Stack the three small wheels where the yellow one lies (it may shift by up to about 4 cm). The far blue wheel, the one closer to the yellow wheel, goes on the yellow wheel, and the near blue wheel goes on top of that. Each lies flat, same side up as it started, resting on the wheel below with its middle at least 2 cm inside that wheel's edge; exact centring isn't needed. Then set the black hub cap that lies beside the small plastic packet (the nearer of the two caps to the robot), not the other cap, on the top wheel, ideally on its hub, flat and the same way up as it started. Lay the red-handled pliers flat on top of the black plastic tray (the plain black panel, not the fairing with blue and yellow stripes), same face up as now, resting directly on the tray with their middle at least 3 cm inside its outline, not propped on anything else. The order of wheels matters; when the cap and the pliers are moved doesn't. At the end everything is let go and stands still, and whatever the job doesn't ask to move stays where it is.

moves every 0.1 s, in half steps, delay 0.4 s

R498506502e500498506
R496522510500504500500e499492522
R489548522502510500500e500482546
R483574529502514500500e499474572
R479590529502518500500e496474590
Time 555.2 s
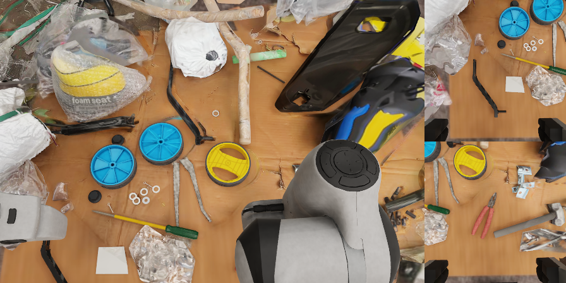C566 R534671279500600496600500507079e542582169 L411669275499600500600501506079e416582160

R479600523502520500500e493476600
R477608517502522498500e491482610
R476614507502522498500e487490615
R476612497504522500500e485498615
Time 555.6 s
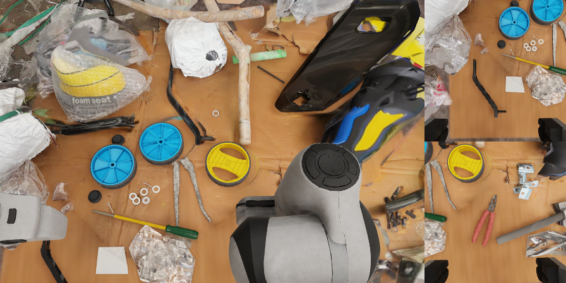C566 R531684283500600497600500497079e541578181 L411669275499600500600501506079e416582160

R480606489504522500500e483506609
R483594481504520500500e481512601
R487582477502518500500e480516591
R491564478502514500500e483518573
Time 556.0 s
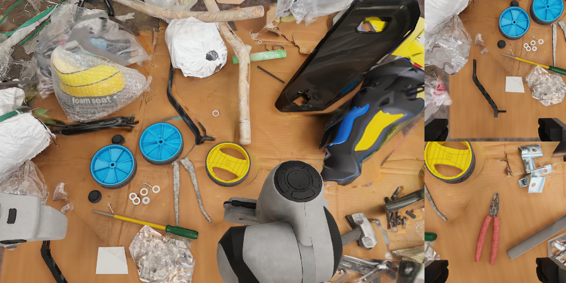C566 R526710284500600499598500479079e538576205 L411669275499600500600501506079e416582160

R493546482502510500500e487516553
R494526490502506500500e493510532
R498510496e495504512
hold
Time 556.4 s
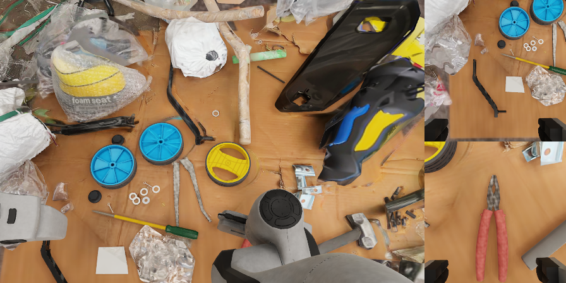C566 R523726279500600500594500467079e535579221 L411669275499600500600501506079e416582160

hold
hold
hold
R500522502
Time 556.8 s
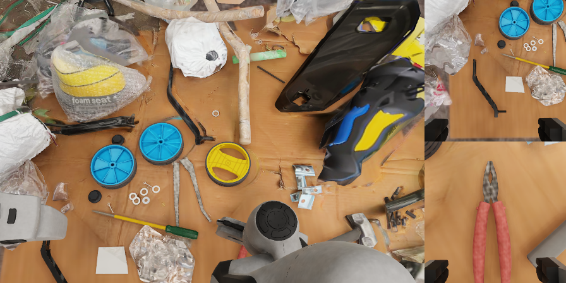C566 R523728278500600500594500466079e534580226 L411669275499600500600501506079e416582160

R498544504
R496562506
R496562508
R498550506
R498544502
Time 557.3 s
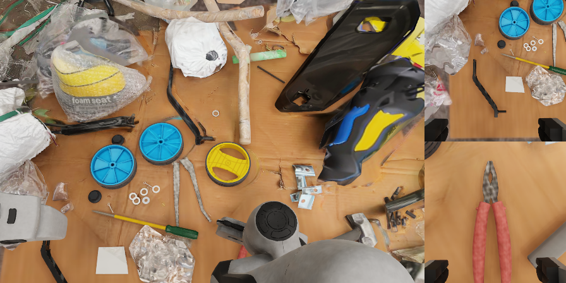C566 R523734278500600500594500466079e532583232 L411669275499600500600501506079e416582160

R498530500
R498522500
R500510502500502500460
R500506502500502500460
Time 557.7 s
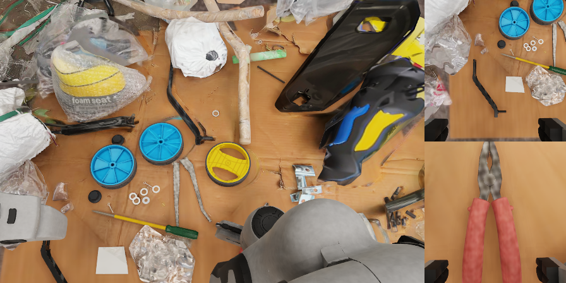C566 R522744279500600500594500466079e530590245 L411669275499600500600501506079e416582160

R498502500500500500460
R498502500500500500460
R498502500500500500460
R498502500500500500460
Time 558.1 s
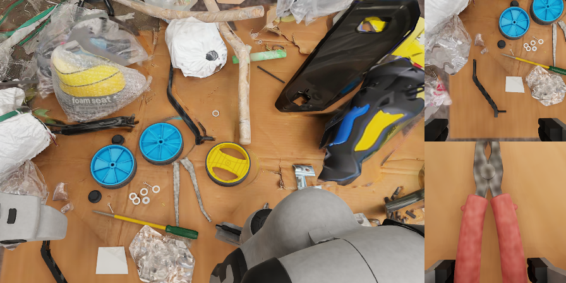C566 R522745279500600500594500465060e529592248 L411669275499600500600501506079e416582160

R498482500
R498460500
R500438500
R502434498
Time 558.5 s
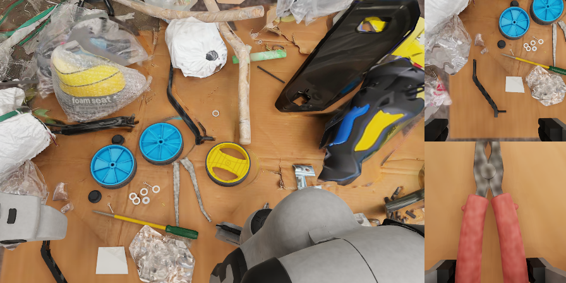C566 R522745279500600500594500465060e529591246 L411669275499600500600501506079e416582160

R502464496
R502490496
hold
hold
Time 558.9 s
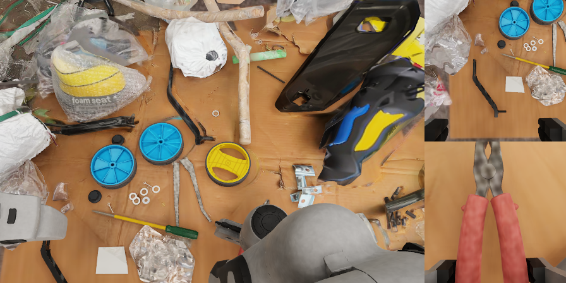C566 R522735279500600501594500465060e531586238 L411669275499600500600501506079e416582160

R500496502
hold
hold
hold
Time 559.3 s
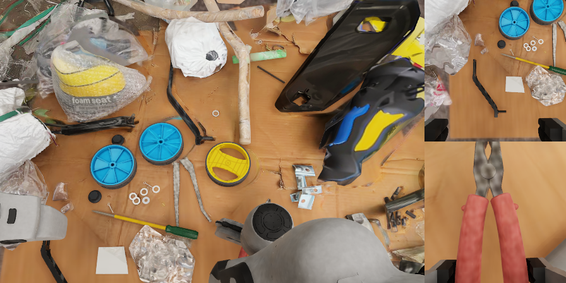C566 R522735279500600500594500465060e532584235 L411669275499600500600501506079e416582160

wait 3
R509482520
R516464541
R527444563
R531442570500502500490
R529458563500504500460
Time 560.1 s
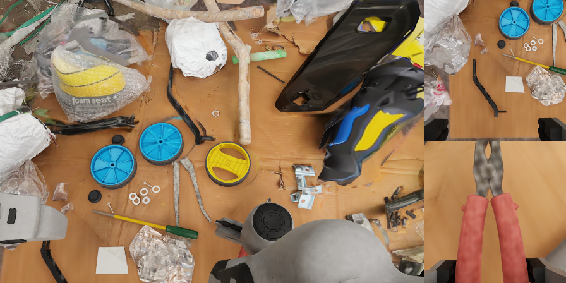C566 R522734280500600501594500465060e533583232 L411669275499600500600501506079e416582160

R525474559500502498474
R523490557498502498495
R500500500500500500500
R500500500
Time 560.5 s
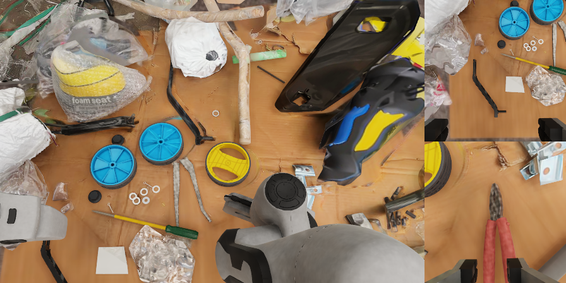C566 R529721295500600502593501463002e536580227 L411669275499600500600501506079e416582160

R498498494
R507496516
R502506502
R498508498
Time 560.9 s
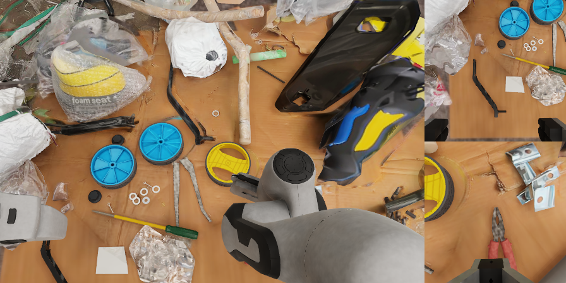C566 R530720297500600502593501463000e537580227 L411669275499600500600501506079e416582160

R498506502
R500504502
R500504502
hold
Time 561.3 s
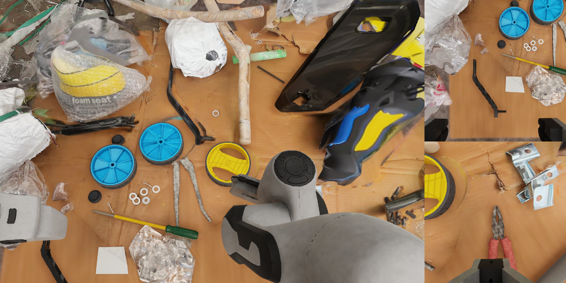C566 R531719299500600502593501463000e537580226 L411669275499600500600501506079e416582160

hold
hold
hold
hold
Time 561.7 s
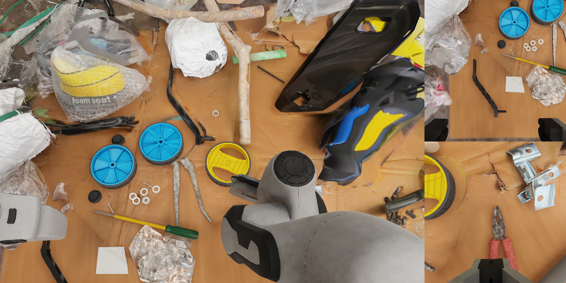C566 R530720299500600502593501463000e536580227 L411669275499600500600501506079e416582160

R497510484498498500540
R494520468498496500540
R492526454498496500540
R494524458500496500540
R495514474500496500532
R497512480500496500518
R497512480
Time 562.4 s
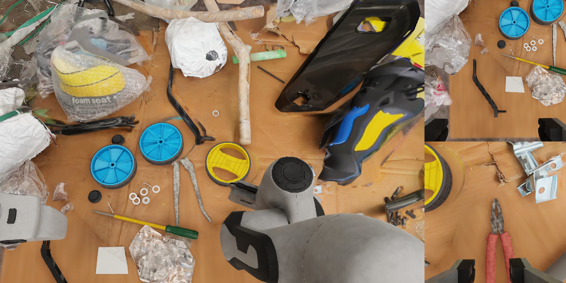C566 R530723294500600501594500465046e536581227 L411669275499600500600501506079e416582160

R497512478
R497510482500498500500
R496504490
R496504492
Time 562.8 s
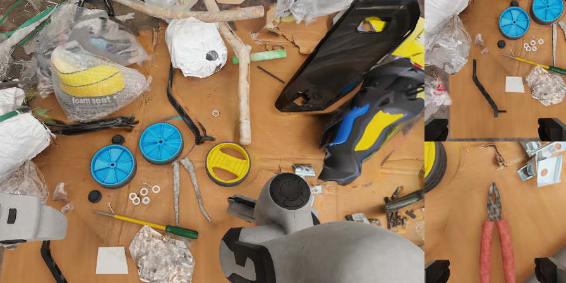C566 R529726288500600500595500467076e536581228 L411669275499600500600501506079e416582160

R496506490
R497508486498498500500
R497508486
R498504492
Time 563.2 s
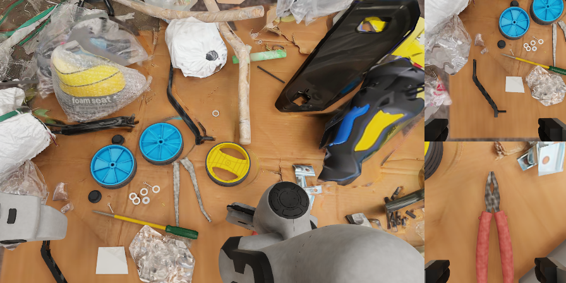C566 R529728286500600500595500468076e535581229 L411669275499600500600501506079e416582160

R500502494
hold
hold
hold
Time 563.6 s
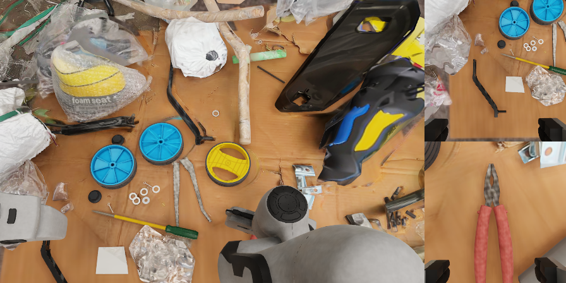C566 R528729284500600499595500469076e535581229 L411669275499600500600501506079e416582160

R498522498
R496542496
R496560498
R498558502
R500546504
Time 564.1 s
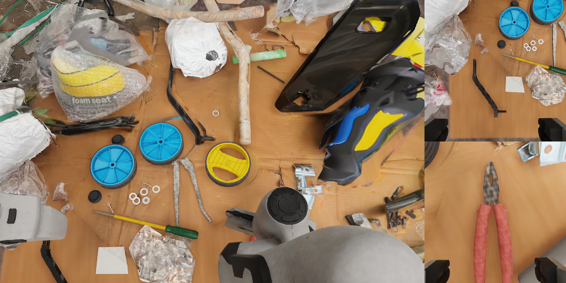C566 R528730284500600499595500469076e535583232 L411669275499600500600501506079e416582160

R500540502
R498526502
R498520502
R500508502500500500460
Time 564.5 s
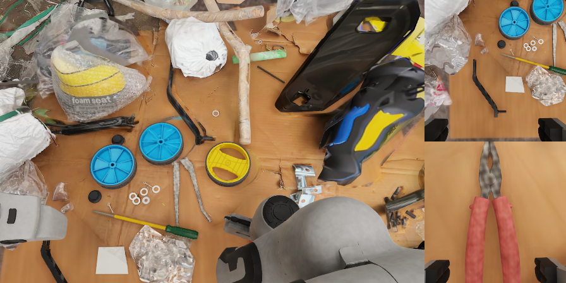C566 R528743283500600499595500469076e533589244 L411669275499600500600501506079e416582160

R500502502500500500460
R500500500500500500460
R500498502500500500460
R500498502502500500460
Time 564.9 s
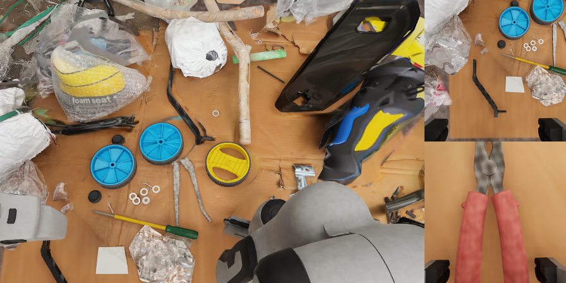C566 R528746283500600499595500469061e532593249 L411669275499600500600501506079e416582160

R500498502500500500460
R500478500
R500458498
R500438500
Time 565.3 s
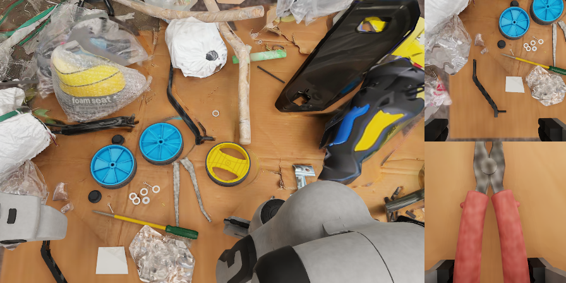C566 R528746283500600499595500469060e532592248 L411669275499600500600501506079e416582160

R500438496
R500466498
R502490498
R502504498
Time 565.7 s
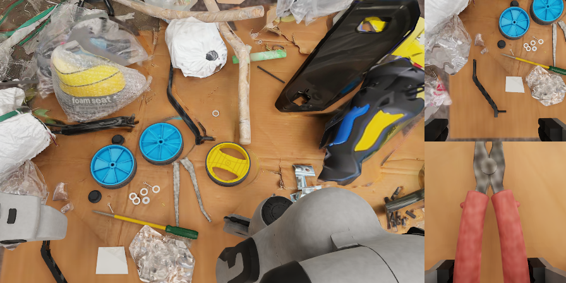C566 R528739283500600499595500469060e533589243 L411669275499600500600501506079e416582160

hold
hold
hold
hold
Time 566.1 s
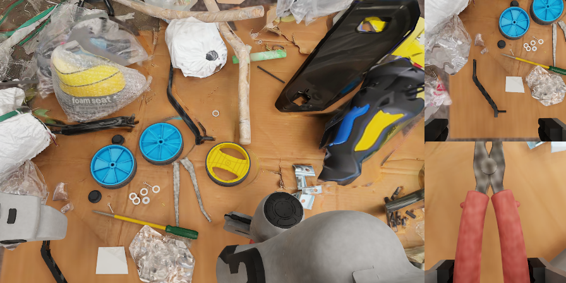C566 R528735283500600499595499469060e534584236 L411669275499600500600501506079e416582160

hold
R507480520
R516462541
R525444565500504500490
R529442571
R525458565500504500490
R523472559
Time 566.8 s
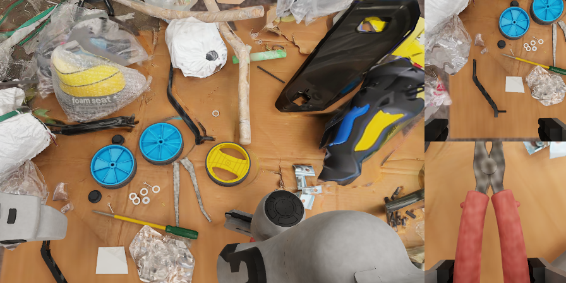C566 R530729289500600500595500468060e535583233 L411669275499600500600501506079e416582160

R521488557500502498490
R523494565500504498490
R523500567
R523502565500504500490
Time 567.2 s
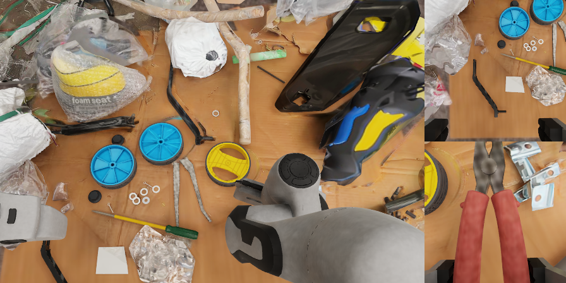C566 R534721301500600501594500466060e537582230 L411669275499600500600501506079e416582160

R521504565
R521504565500502500490
R521504567500504500490
R523502565
